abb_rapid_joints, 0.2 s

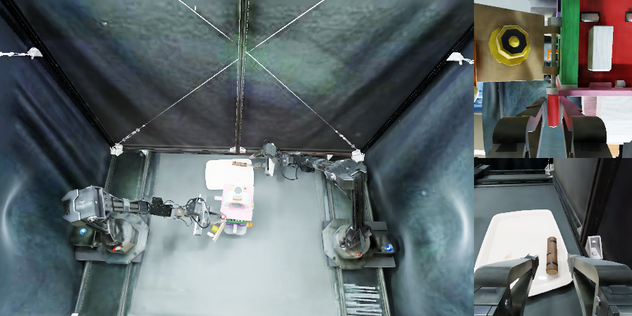R joints -59 32 20 -74 -49 40, 361 -65 59, 11 91 -40, 99 -12 1, 33. L joints 19 -2 57 31 -50 -17, 59 46 170, -7 -98 -17, 100 -8 0, 9. Camera -212 12 1254, 44 -1 -90, 2 -100 2
T_ROB_R: MoveAbsJ [-59.3,32.2,19.8,-74.0,-48.9,39.8], vmax, fine, tool0;
T_ROB_R: g_MoveTo 33.1;
T_ROB_L: MoveAbsJ [19.4,-1.6,56.5,31.1,-49.7,-16.7], vmax, fine, tool0;
T_ROB_L: g_MoveTo 8.9;

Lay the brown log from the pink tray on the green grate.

T_ROB_R: MoveAbsJ [-58.3,35.8,17.6,-71.2,-49.5,37.5], vmax, fine, tool0;
T_ROB_R: g_MoveTo 33.6;
T_ROB_L: g_MoveTo 0.0;
